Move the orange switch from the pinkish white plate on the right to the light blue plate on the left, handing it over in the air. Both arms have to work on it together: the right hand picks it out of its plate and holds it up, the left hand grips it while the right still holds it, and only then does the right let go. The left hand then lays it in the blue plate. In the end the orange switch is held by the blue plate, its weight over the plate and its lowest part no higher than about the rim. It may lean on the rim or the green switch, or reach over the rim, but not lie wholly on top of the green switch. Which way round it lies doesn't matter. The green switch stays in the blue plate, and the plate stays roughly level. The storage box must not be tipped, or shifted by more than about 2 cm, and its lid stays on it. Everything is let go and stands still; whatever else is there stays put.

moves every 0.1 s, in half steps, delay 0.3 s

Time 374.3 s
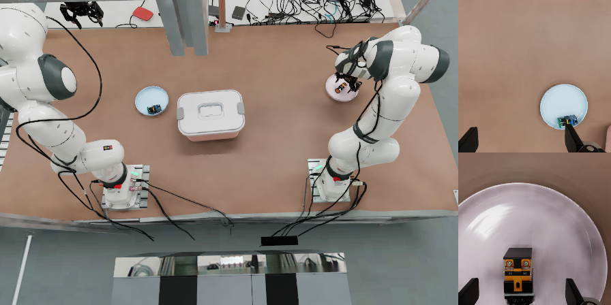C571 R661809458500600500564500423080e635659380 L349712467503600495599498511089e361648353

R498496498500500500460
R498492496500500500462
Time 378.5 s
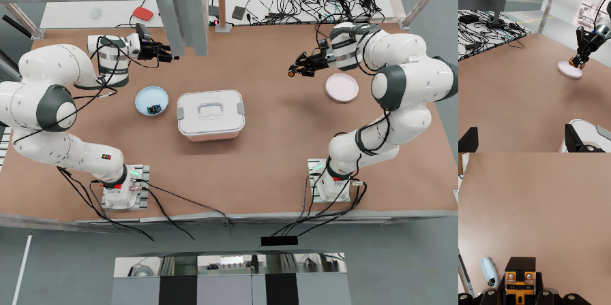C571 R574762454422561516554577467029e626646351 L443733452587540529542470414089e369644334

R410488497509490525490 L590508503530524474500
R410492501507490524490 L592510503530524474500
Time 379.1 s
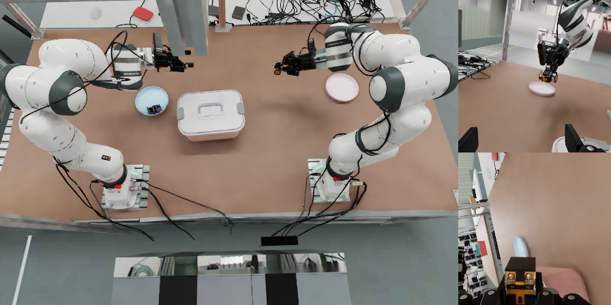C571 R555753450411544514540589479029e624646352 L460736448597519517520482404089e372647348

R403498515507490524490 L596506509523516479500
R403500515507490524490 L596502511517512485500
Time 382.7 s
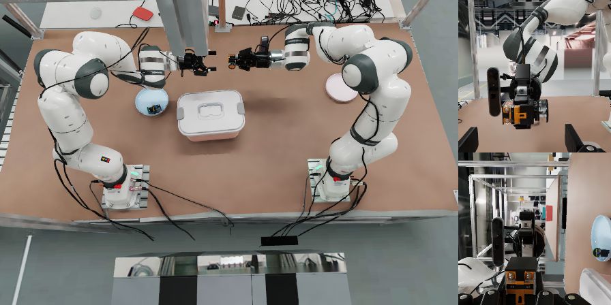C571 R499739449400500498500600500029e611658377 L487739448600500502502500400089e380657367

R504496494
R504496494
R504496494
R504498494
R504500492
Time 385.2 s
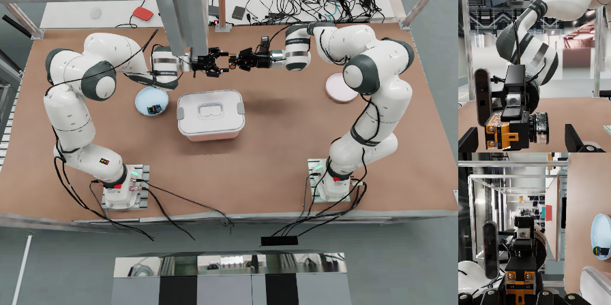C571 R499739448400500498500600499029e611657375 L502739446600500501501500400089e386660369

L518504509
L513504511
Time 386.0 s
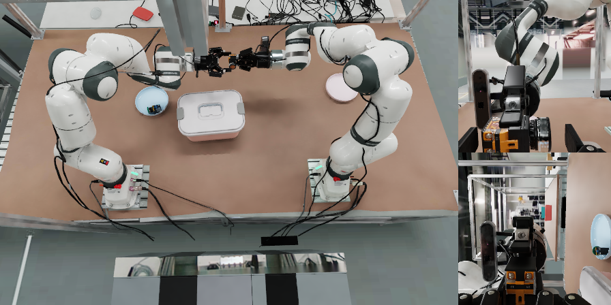C571 R499739448400500498500600499029e612657375 L504739446600500502502500400089e387660369

L500500504
L498500504500500500460
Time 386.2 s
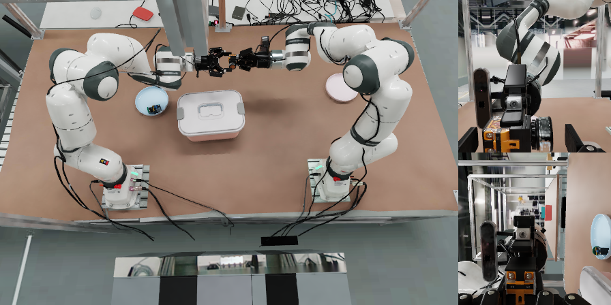C571 R499739448400500498500600499029e612657375 L505739446600500502502500400089e387661370

L496498502500500500460
L496498500500500500460
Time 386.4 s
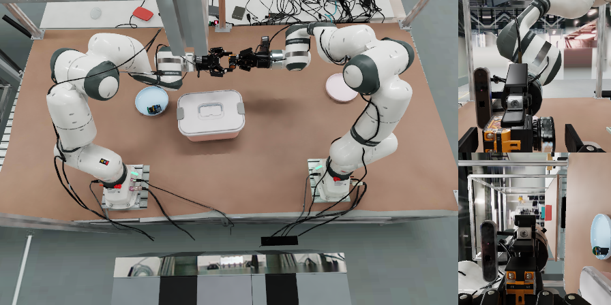C571 R499739448400500498500600499029e612657375 L506740447600500502502500400089e387661370

L498498498500500500460
L498498498500500500460
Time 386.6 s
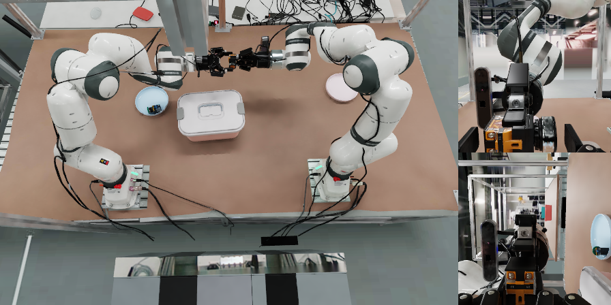C571 R499739448400500498500600499029e612657375 L506739447600500502502500400080e387661370

L498498498500500500460
L498498498500500500460
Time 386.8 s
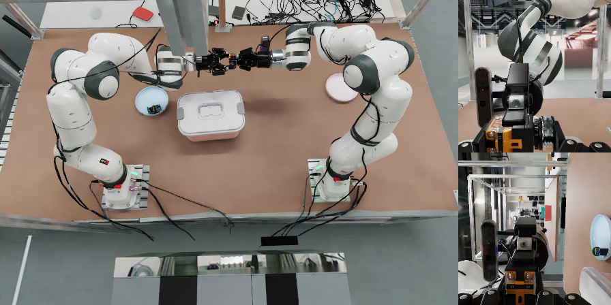C571 R499739449400500498500600500029e612657375 L506739447600500502502500400065e387661370

hold
hold
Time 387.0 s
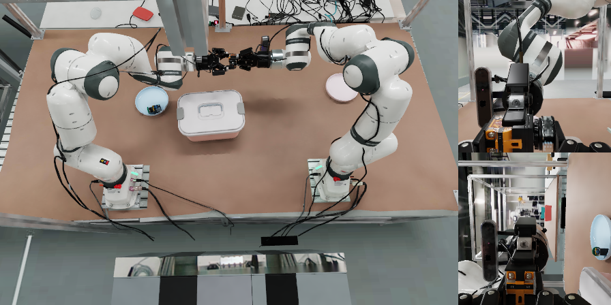C571 R499739449400500498500600500029e612657375 L506739447600500503503500400065e387661370

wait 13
R498502500500500500529
R500502500500500500529
R500502500500502500529
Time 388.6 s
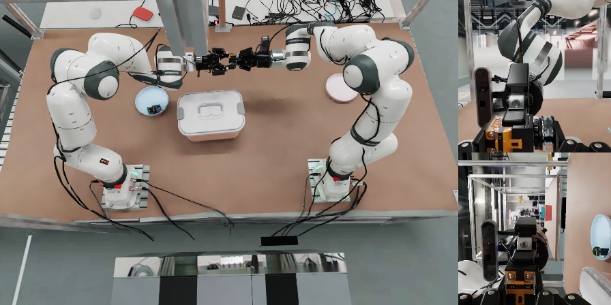C571 R499739449400500497500600500029e612657375 L505739447600500503503500400065e387661370

R500504502500502500523
R504506506500502498510
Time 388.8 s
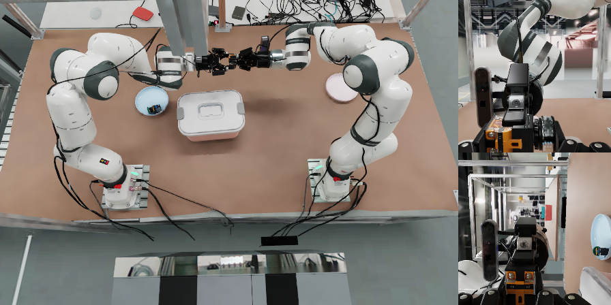C571 R499738448400500497500600500032e611657375 L505739447600500503503500400065e387661370

R506506506
R506506508
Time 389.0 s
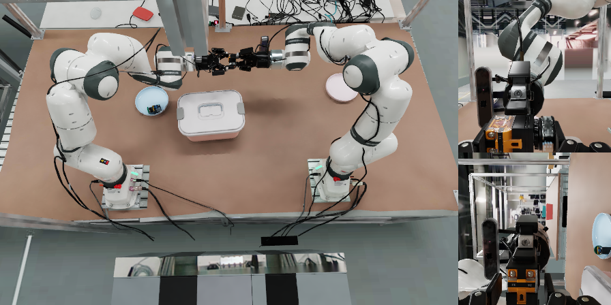C571 R498738448400500497500600500058e611657375 L505739447600500503503500400065e387661370

R506506508
R506504508
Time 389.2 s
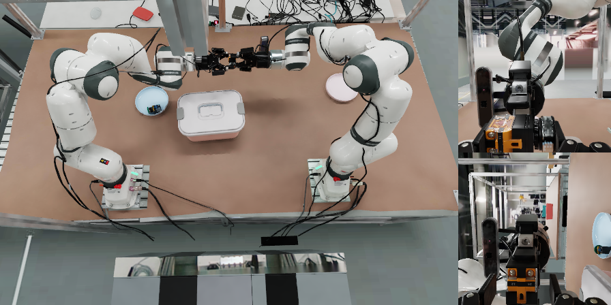C571 R499738448400500497500600500058e611657375 L505739447600500503503500400065e387661370

R504504506
R504502506
hold
R520500503500502500506 L474500499
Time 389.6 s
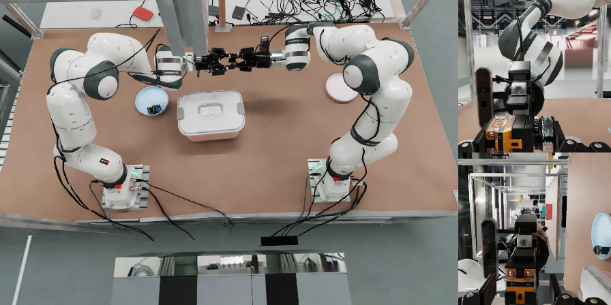C571 R499739448400500497500600500058e611657375 L505739447600500503503500400065e387661370

R538500502500500500506 L448500497
R556498499500500500512 L422502498498500502490
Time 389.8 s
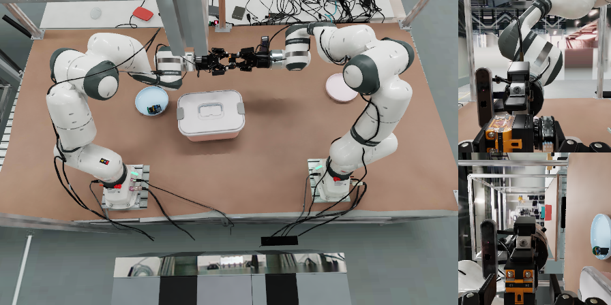C571 R499739448400500497500600500058e612657375 L505739447600500503503500400065e387661370

R568494494502498502507 L404506497498498506490
R573488488502496502512 L396512492493496514490
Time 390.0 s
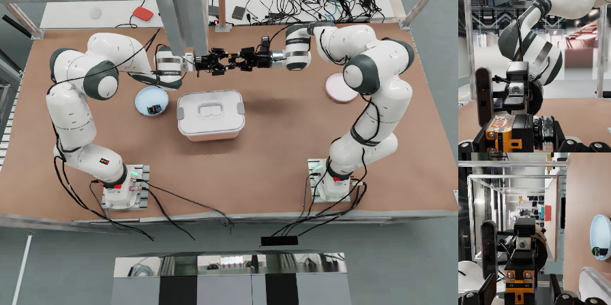C571 R500739449400501498501600499061e612657375 L504739447600500503503500400065e387661370

R575484484502496502507 L399516486489492519490
R573480480502496502512 L401520483480488527490
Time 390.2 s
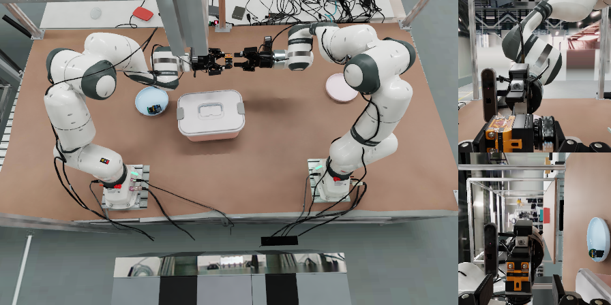C571 R505741451400501500501600499070e613657376 L497740448600500505505499400065e384659369

R571480478502496500507 L403524483476486535490
R569480478500496500512 L405524483476484537490
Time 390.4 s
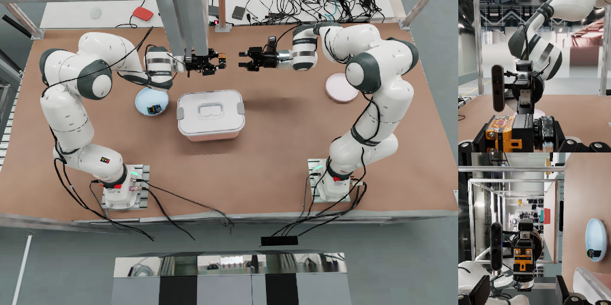C571 R509741451400501500501600499073e614656376 L492741449600503507507498400065e382657367

R569480478500496500507 L403522485476482537490
R549480479500496502506 L403524487476480537490
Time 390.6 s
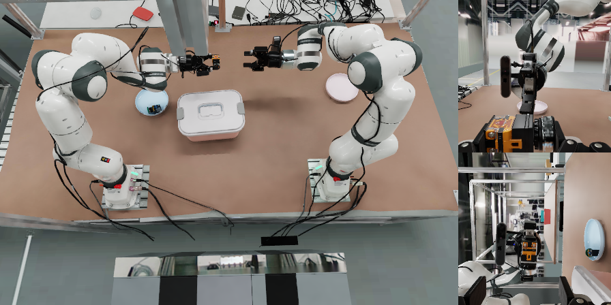C571 R515741452400500500500600500082e616656375 L483744448599512511512493401065e380654362

R529482478 L400526488474480537490
R511482477 L400526490474480537490
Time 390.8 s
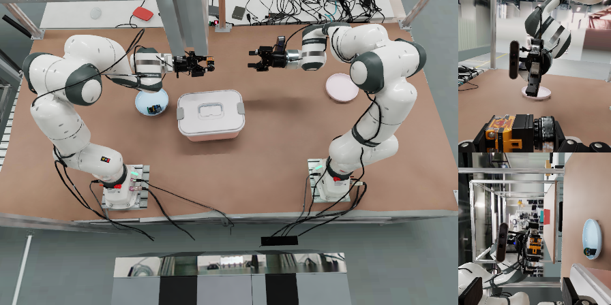C571 R519741452400501500501600500086e618655374 L478745448597519514517489402065e378652358

R503484476500494500500 L402526493474480537490
R501484478500494500500 L402524495474480537490
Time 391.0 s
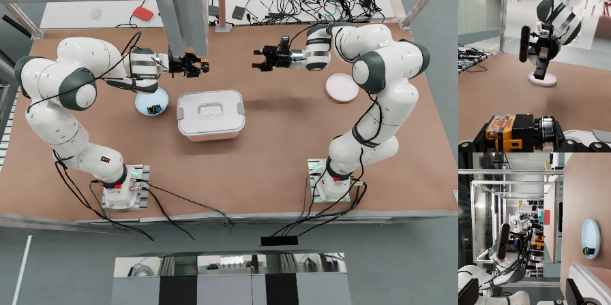C571 R523741452400500501500600500089e619654373 L471748447594529518523485404065e377649352

R501484478500494500500 L404522495476478535490
R503484482 L404522497476478535490
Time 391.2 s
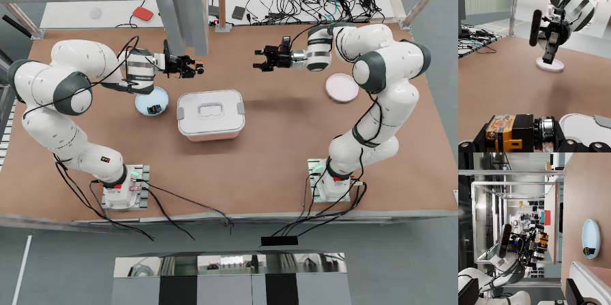C571 R524741452400500501500600500089e619654373 L463750447590539521530482406065e375647348

R503488488 L404522497476478535490
R502494494 L404522497476478535490
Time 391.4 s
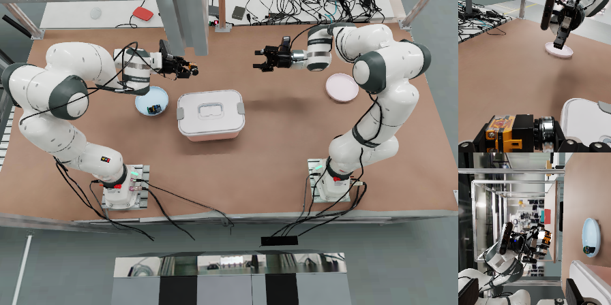C571 R524740450400500499500600500089e619654373 L454753446583551524539478411065e374646343

L404520499478478535490
L404520499478478535490
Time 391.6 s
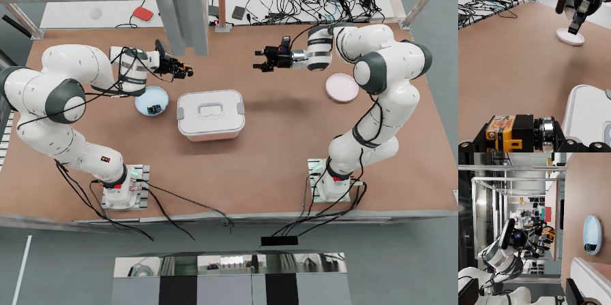C571 R524739449400500498500600501089e619653372 L449755446578558525544477413065e373645341

R500502504 L406520499478478535490
R500502504 L406520501478476533490
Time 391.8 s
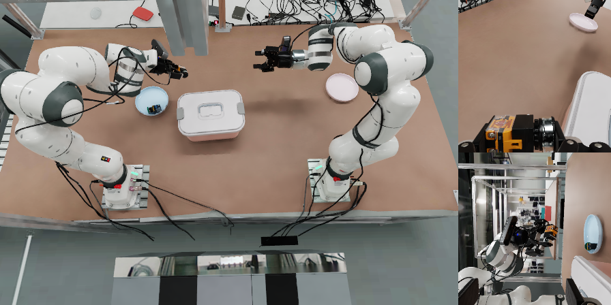C571 R524739449400500498500600501089e619653371 L442758445571566525551476418065e373644338

L406522501478476533490
L408524501478476535490
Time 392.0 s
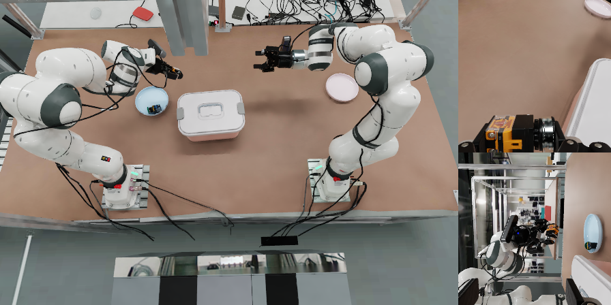C571 R524738449400500498500600500089e619653371 L433760445561576524560476423065e372644336

R498502502 L410528501478476535490
R498502502 L412530503480476535490
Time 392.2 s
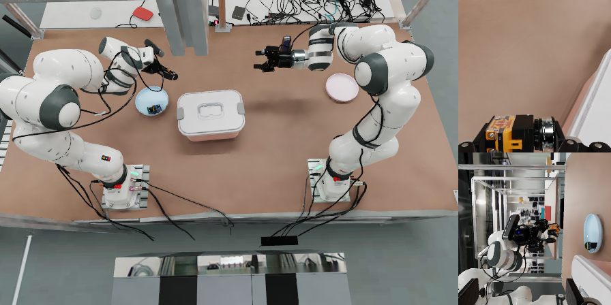C571 R524738449400500498500600500089e619653371 L425763444552582522566477429065e371644335

R498502502 L416534503480478535490
R498502502 L420540504478478535490
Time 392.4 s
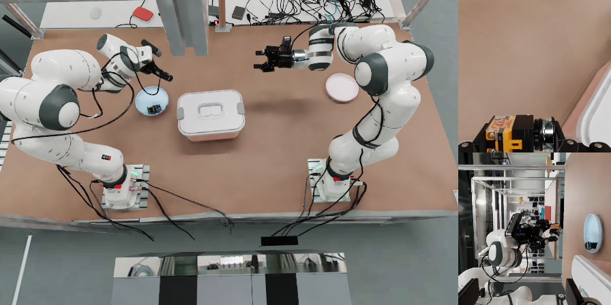C571 R524738449400500498500600500089e619653371 L420765444546587520571478433065e371644335

R498502502 L424546504478478535490
R498502502 L427558508476478535490
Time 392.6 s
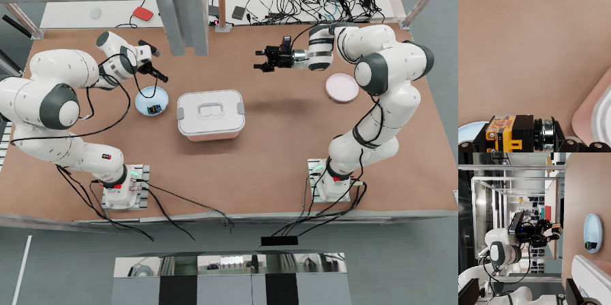C571 R524738449400500498500600500089e619653371 L411768443534593517578483440065e370644335

R498502502 L433566512476478535490
R498502502 L459550520483484523490
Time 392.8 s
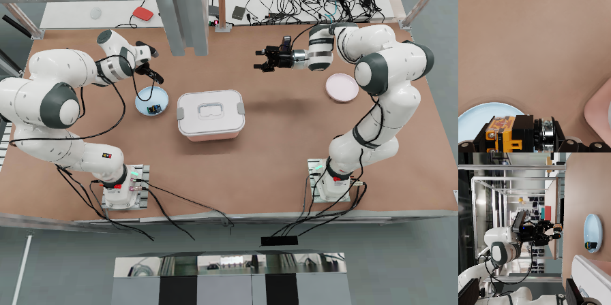C571 R524738449400500498500600500089e619653371 L406770442526595515582486444065e370644335

R498502502 L470550526485488517490
R498502504 L476548527487490515490
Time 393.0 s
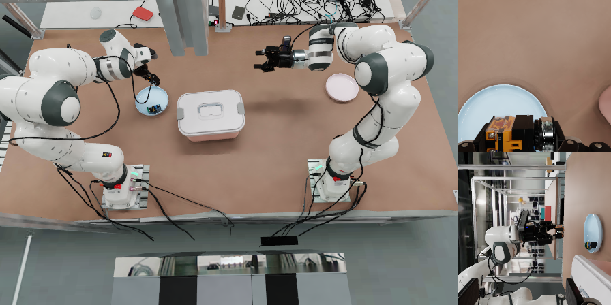C571 R524738449400500498500600500089e619653371 L400774441517598511586491450065e370644337

R498502504 L477548525489490517490
R500502504 L483536525491492514490
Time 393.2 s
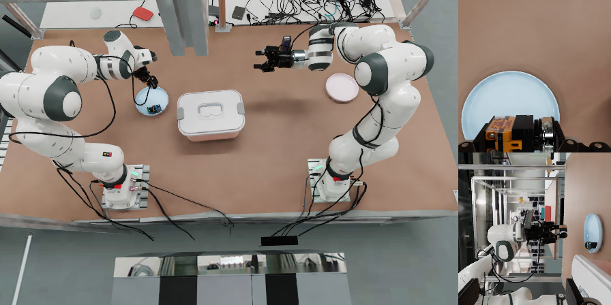C571 R524738449400500498500600500089e619653371 L395779440510599506589494454065e370645342

R500502504 L489534525493496510490
R500502504 L491530526496498508490
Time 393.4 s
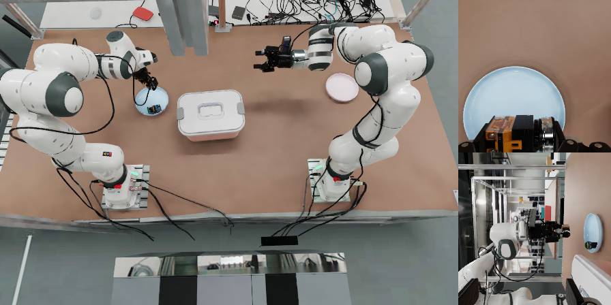C571 R524738449400500498500600500089e619653371 L393783440506600503590496457065e370646345

R498502504 L491528526498498506490
L492526528498498506490
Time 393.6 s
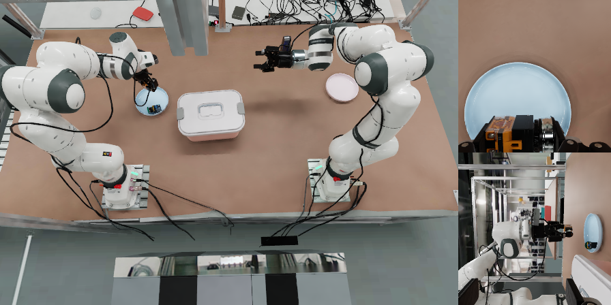C571 R524738449400500498500600500089e619653371 L393785440504600502591497458065e370647347

L492524530
L492524532
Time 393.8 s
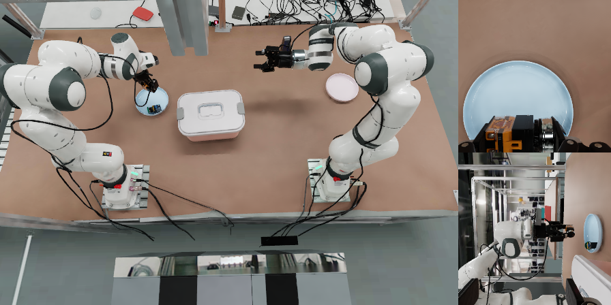C571 R524738449400500498500600500089e619653371 L393787440503600501591498459065e370647349

L492526532
L494524530502498506490
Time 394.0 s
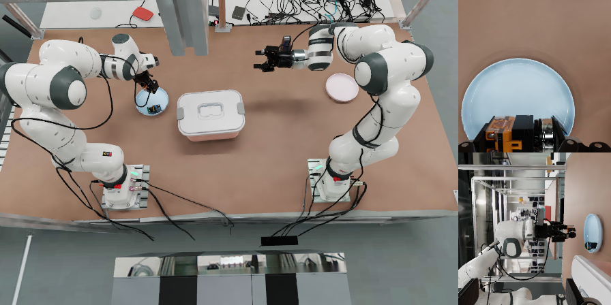C571 R524739449400500498500600500089e619653371 L392788439503600500591498459065e370647350

L494518530
L496512530
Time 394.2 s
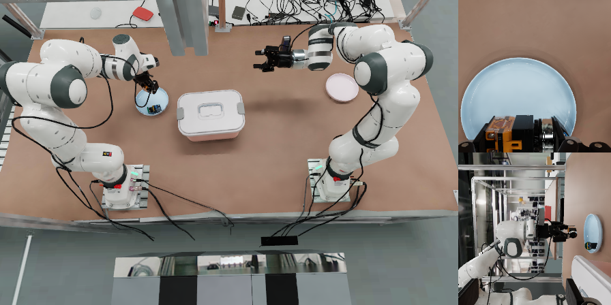C571 R524739449400500498500600499089e619653371 L392789440502600499591498459065e370648351

L498508530
L498506530
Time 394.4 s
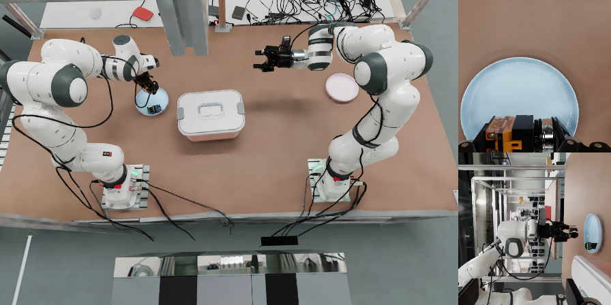C571 R524739449400500498500600499089e619653371 L391791439501600499591498460065e370648352

L498506530
L501506526
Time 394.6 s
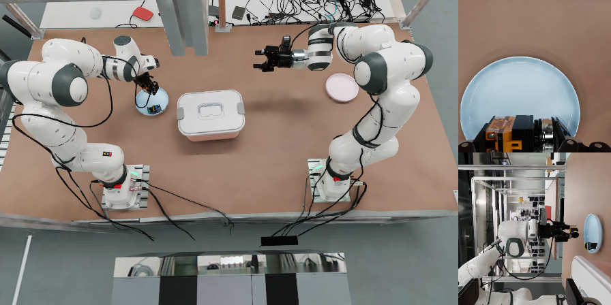C571 R524739449400500498500600499089e619653371 L391791440501600499592498460065e370648353

L501508518
L501506510
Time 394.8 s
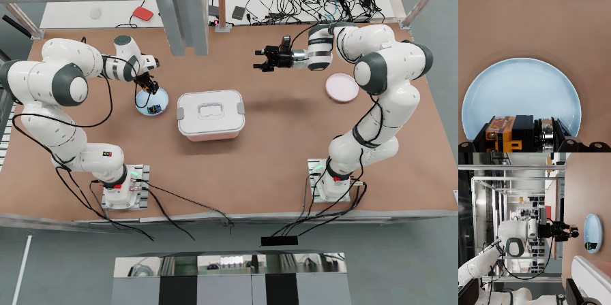C571 R524739449400500498500600499089e619653371 L391791441501600499592499460065e370649353

hold
hold
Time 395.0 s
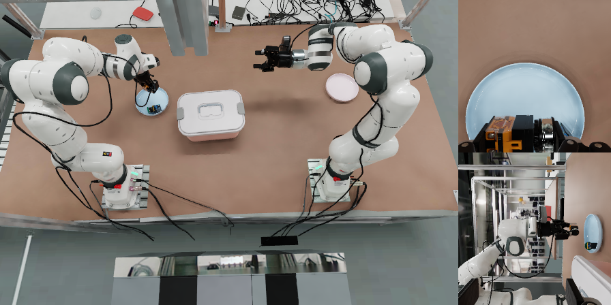C571 R524739449400500498500600499089e619653371 L391792443500600500592500460065e370649355

L502496496
L500494496
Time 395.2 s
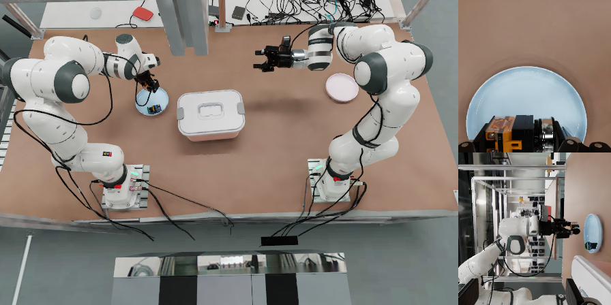C571 R524739449400500498500600499089e619653371 L391793444500600500592500460065e370650356

L500494496
L498494496
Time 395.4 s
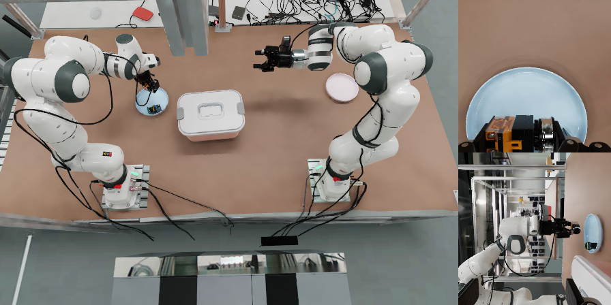C571 R524739449400500498500600499089e619653371 L391793444500600500592500460065e370650356

L498494496
L498494496
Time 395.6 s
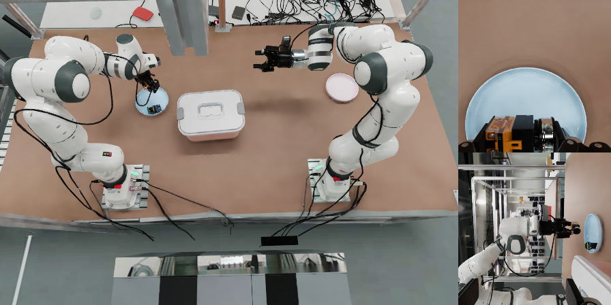C571 R524739449400500498500600499089e619653371 L391793444500600500592500460065e370650356

L498494496
L498496496
L498496496
L498498494
L498500494
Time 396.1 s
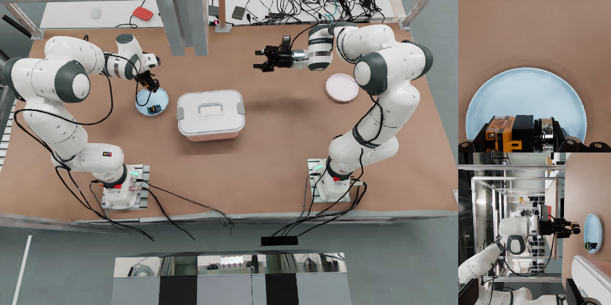C571 R524739449400500498500600499089e619653371 L391792444500600500592500460065e370650356

L498502492
L498502494
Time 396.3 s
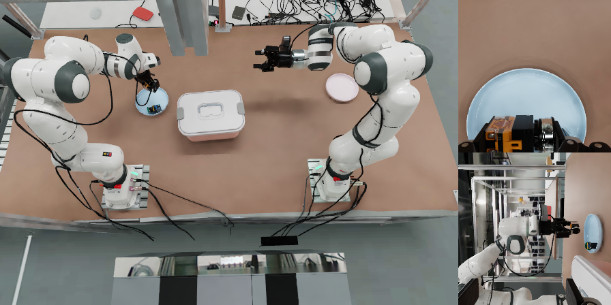C571 R524739449400500498500600499089e619653371 L391792444500600500592500460065e370650356

L500500496
hold
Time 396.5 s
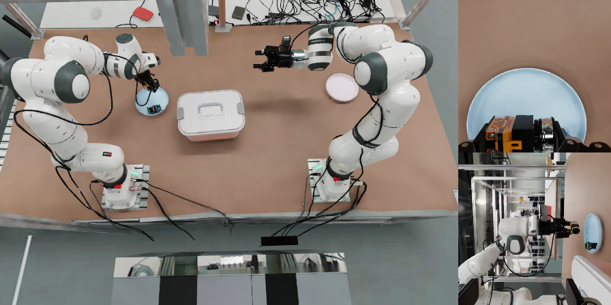C571 R524739449400500498500600499089e619653371 L391792444500600500592500460065e370650356

hold
hold
